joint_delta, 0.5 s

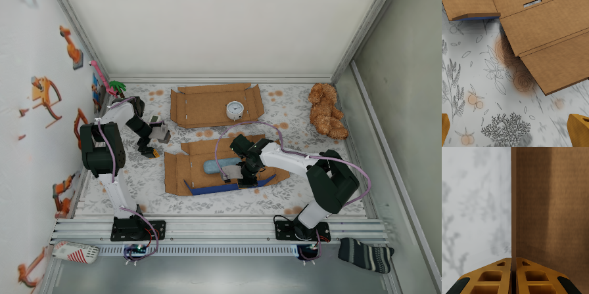R joints 45 92 55 -48 -16 -53, 171 -80 49, -14 25 -96, 99 14 -10, 2. L joints 1 115 85 -71 26 108, 337 251 63, -14 -47 -87, -97 24 2, 92. Camera -179 -1 946, 50 0 -87, 0 -100 0

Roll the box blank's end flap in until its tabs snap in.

R500501499492510504498 L505522467565516503501
